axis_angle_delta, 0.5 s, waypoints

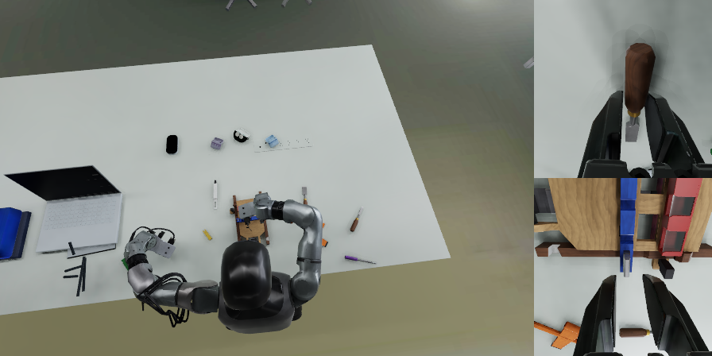R 278 -38 91, 2 1 -100, 100 9 2, 21. L 204 400 13, 6 14 -99, -88 48 1, 17. Camera 24 -35 1083, 38 -3 -93, -7 -100 0

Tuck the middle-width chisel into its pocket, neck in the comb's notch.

right position: 0.0 0.0 0.0; rotation: 0.00 -0.06 -1.00 0.4; gripper: 2.2
left position: 0.2 0.5 0.6; rotation: 0.14 -0.56 0.81 1.5; gripper: 0.0
